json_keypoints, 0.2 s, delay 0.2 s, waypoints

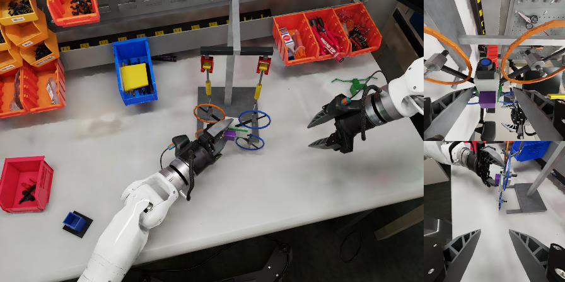R 436 -252 169, 19 58 -79, 96 -30 1, 50. L 518 -60 131, 53 -85 2, -1 2 100, 69. Camera 85 87 916, 46 -10 -88, -22 -98 0
{"right": {"points": [413.0, -322.1, 263.2, 402.3, -241.4, 168.2, 469.6, -262.3, 169.0]}, "left": {"points": [454.3, 42.0, 128.9, 517.8, -58.7, 175.6, 518.4, -60.5, 87.0]}}

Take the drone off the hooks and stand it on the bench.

{"right": {"points": [413.1, -321.5, 263.5, 401.9, -241.0, 168.4, 469.5, -261.7, 169.2]}, "left": {"points": [409.0, 112.5, 126.7, 473.5, 12.1, 177.5, 473.3, 10.3, 79.4]}}
